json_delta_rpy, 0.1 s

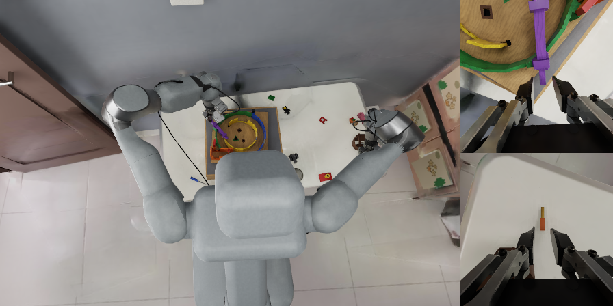R 304 -663 39, -27 -13 -95, -40 92 -1, 24. L 501 111 181, 4 3 -100, -59 81 0, 25. Camera -43 50 1316, 31 -1 -95, -5 -100 0

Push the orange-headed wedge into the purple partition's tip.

{"right": {"position": {"x": -0.4, "y": -0.3, "z": -1.2}, "rotation": {"roll": 0.0, "pitch": 0.2, "yaw": 0.0}, "grip": 0.25}, "left": {"grip": 0.26}}
